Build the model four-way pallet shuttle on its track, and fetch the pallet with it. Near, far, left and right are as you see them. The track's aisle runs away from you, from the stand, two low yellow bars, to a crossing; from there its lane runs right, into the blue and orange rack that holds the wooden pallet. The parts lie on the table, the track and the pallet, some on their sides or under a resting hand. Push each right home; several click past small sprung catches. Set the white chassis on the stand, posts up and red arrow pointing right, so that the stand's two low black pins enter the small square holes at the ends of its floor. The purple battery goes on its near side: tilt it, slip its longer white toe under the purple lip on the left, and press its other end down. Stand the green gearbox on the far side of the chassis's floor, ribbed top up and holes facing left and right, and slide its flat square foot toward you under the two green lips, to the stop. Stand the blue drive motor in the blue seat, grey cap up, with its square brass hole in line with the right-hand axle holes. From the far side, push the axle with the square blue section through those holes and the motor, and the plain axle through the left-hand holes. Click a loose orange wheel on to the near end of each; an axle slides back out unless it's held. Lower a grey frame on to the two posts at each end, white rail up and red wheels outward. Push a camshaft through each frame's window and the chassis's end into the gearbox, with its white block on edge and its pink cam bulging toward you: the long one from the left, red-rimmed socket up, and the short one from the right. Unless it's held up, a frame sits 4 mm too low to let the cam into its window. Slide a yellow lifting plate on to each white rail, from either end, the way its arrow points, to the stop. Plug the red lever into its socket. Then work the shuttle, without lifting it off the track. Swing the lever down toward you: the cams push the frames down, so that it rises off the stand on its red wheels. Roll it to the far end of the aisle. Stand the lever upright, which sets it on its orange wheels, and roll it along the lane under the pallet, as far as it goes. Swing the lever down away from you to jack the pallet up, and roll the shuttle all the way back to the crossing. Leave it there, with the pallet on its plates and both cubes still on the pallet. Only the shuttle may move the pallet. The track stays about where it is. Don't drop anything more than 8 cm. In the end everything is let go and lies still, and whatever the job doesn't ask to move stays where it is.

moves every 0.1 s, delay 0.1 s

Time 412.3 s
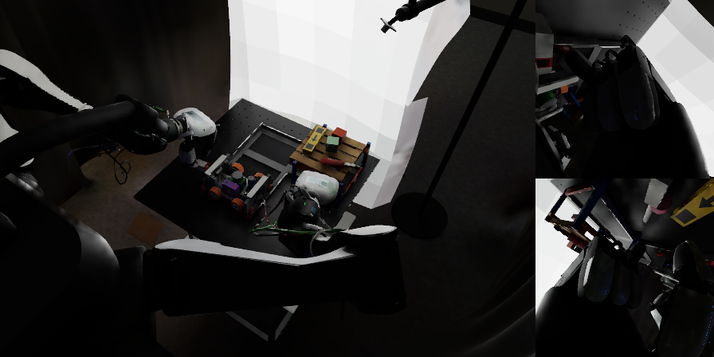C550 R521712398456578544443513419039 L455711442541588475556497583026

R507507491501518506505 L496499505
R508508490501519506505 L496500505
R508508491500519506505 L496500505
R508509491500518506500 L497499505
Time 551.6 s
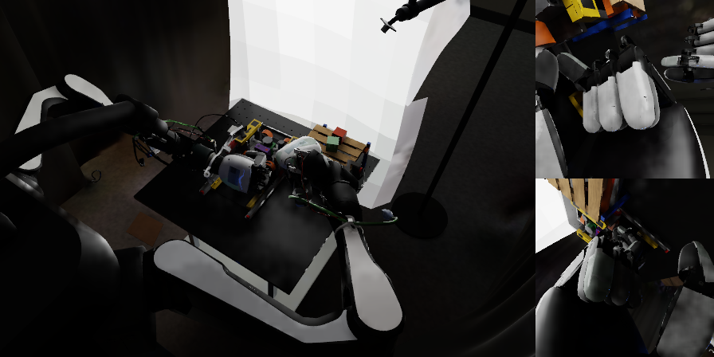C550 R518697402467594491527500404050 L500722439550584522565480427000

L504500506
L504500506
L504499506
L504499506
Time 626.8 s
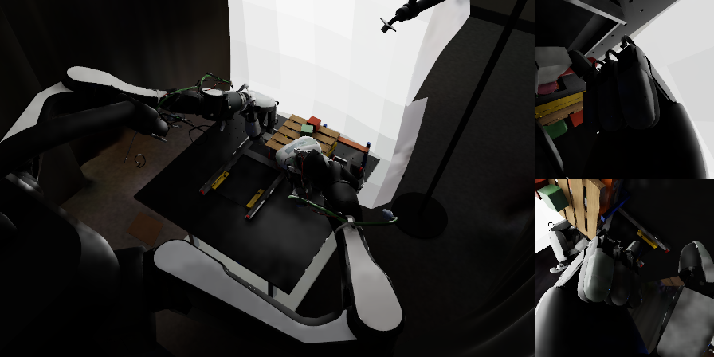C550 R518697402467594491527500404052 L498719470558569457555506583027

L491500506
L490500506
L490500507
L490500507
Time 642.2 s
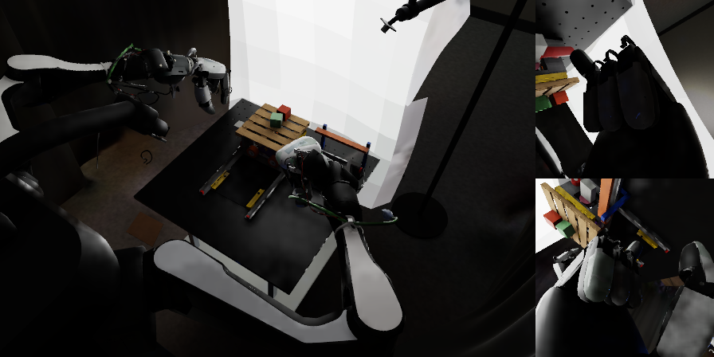C550 R518697402467594491527500404053 L464706489558568455555507583040

done
